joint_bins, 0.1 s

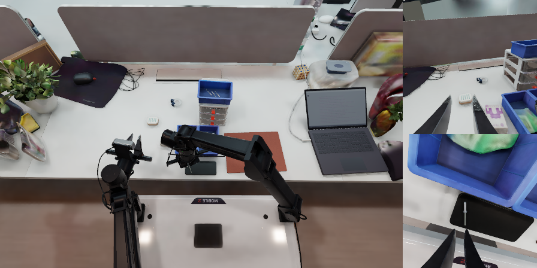R joints 66 131 113 -72 1 44, 190 96 58, 0 0 -100, 35 -94 0, 13. L joints 15 1 1 4 25 2, 246 295 194, 99 -17 2, -17 -98 -4, 22. Camera -155 44 937, 49 0 -87, 0 -100 0

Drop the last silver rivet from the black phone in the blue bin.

128 128 129 127 128 128 41 128 128 128 128 128 128 64
